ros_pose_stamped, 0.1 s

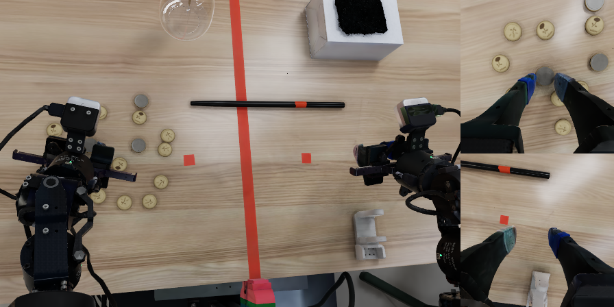R 286 -187 98, 48 6 -87, 12 -99 0, 38. L 312 262 24, 53 -13 -84, -22 -98 1, 24. Camera 151 201 701, 20 -24 -95, -6 -97 23
right_pose: {position: {x: 0.2857, y: -0.1866, z: 0.0977}, orientation: {x: -0.966, y: -0.056, z: -0.252, w: 0.014}}
right_gripper: {position: 0.0378}
left_pose: {position: {x: 0.3116, y: 0.2624, z: 0.0239}, orientation: {x: 0.953, y: -0.106, z: 0.280, w: 0.036}}
left_gripper: {position: 0.0235}

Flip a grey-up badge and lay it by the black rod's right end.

right_pose: {position: {x: 0.2880, y: -0.1874, z: 0.0996}, orientation: {x: -0.965, y: -0.057, z: -0.256, w: 0.012}}
right_gripper: {position: 0.0372}
left_pose: {position: {x: 0.3108, y: 0.2655, z: 0.0302}, orientation: {x: 0.954, y: -0.101, z: 0.281, w: 0.030}}
left_gripper: {position: 0.0115}
